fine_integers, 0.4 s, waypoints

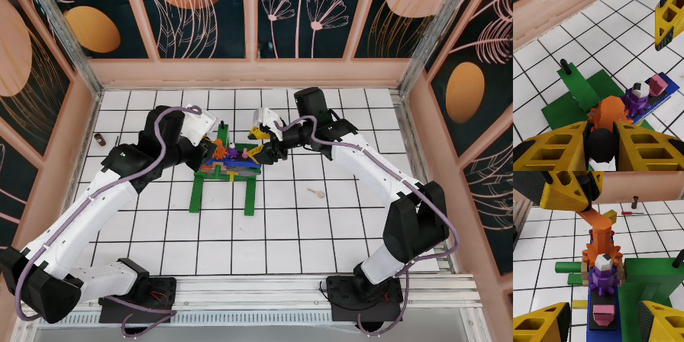R 311 -2 259, 6 90 -42, 100 -7 1, 46. L 301 105 283, 62 -47 -62, -63 -77 -5, 16. Camera -167 -5 967, 49 -1 -87, -1 -100 1
31082,-235,25868,-15825,-14844,-10124,4641,30135,10480,28305,24601,-9129,12075,1570

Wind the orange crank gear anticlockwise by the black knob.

31084,-234,25873,-15840,-14841,-10105,4756,28317,10327,28321,24523,-8979,11588,0
